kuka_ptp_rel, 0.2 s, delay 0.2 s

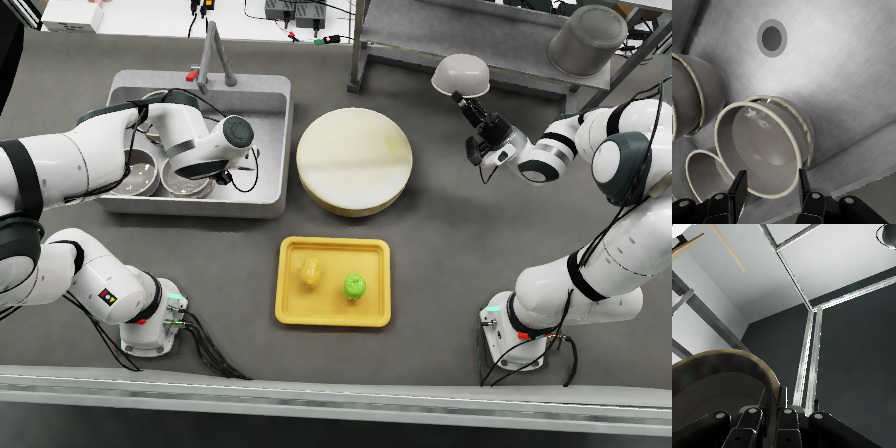R joints -4 13 0 -147 121 75 52, 517 -300 338, 42 80 43, -85 17 50, 10. L joints -38 -16 -2 -151 33 120 -18, 346 377 193, 19 46 -87, -62 -63 -47, 47. Camera -190 7 1220, 35 0 -94, 4 -100 1

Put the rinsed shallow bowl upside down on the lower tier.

R: PTP_REL {A1 -1.63, A2 2.10, A3 -1.81, A4 0.71, A5 -1.56, A6 -3.16, A7 -4.61}
R: GRIP(0.3)
L: PTP_REL {A1 0.72, A2 -1.38, A3 2.57, A4 -1.90, A5 -2.11, A6 3.62, A7 0.76}
L: GRIP(46.1)
